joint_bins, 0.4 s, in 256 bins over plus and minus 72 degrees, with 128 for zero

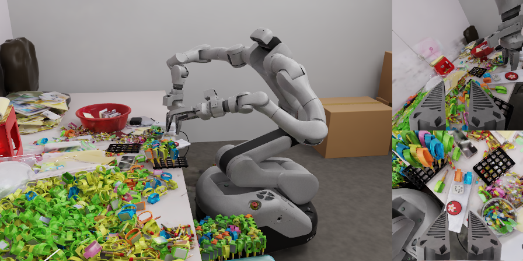R joints 18 -82 -72 -124 122 -75 -38, 407 -275 91, 17 9 -98, 54 -84 1, 63. L joints 69 46 5 -160 -4 46 -18, 471 28 280, 77 -58 -28, -62 -55 -56, 77. Camera 972 1692 839, -32 -88 -34, -94 34 0

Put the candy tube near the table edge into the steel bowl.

149 126 110 123 87 122 173 102 128 128 128 128 128 128 128 167
